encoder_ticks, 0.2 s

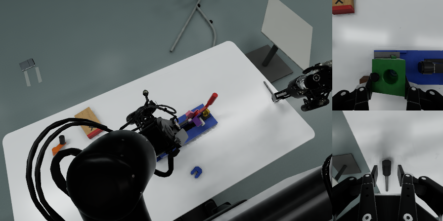R joints 62 -64 -14 78 120 -30 11, 336 -470 32, 25 -4 -97, 16 99 0, 40. L joints -122 1 52 -95 -19 -2 27, 377 111 125, 30 3 -95, 10 -99 0, 49. Camera 136 167 847, 40 -20 -89, -45 -89 0
2756,1324,1884,2931,3410,1702,2170,40,665,2064,2635,969,1833,2021,2359,49

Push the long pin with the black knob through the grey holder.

2745,1341,1881,2911,3407,1711,2162,40,665,2064,2635,969,1833,2021,2359,7
